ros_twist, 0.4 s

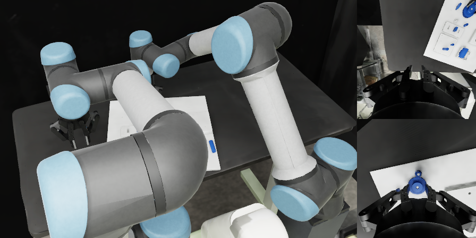R 598 88 41, 0 0 -100, -52 -85 0, 46. L 342 371 209, -1 0 -100, 0 -100 0, 27. Camera -441 413 974, 67 -30 -68, -41 -91 0

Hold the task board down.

right_twist: {linear: {x: -0.017, y: -0.034, z: 0.060}, angular: {x: 0.00, y: 0.01, z: 0.05}}
right_gripper: {position: 0.085}
left_twist: {linear: {x: 0.000, y: 0.000, z: 0.000}, angular: {x: 0.00, y: 0.00, z: 0.00}}
left_gripper: {position: 0.027}
